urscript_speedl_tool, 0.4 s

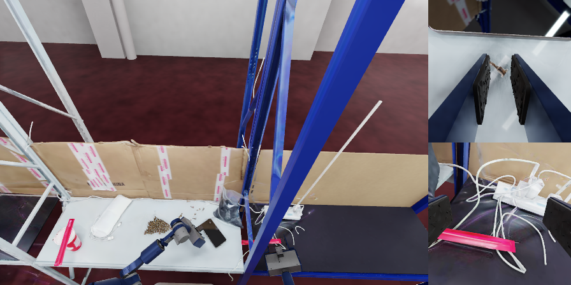R 349 1154 428, 2 37 93, 96 -27 9, 86. L -45 1249 473, 35 93 15, 61 -10 -79, 19. Camera 1281, 2 71 70, 100 -2 0

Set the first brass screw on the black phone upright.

speedl(in_tool([0.000, 0.000, 0.000, 0.00, 0.00, 0.00]), a=5) # right
rq_move(0) # right
speedl(in_tool([0.005, -0.006, -0.003, 0.17, -0.12, -0.69]), a=5) # left
rq_move(202) # left
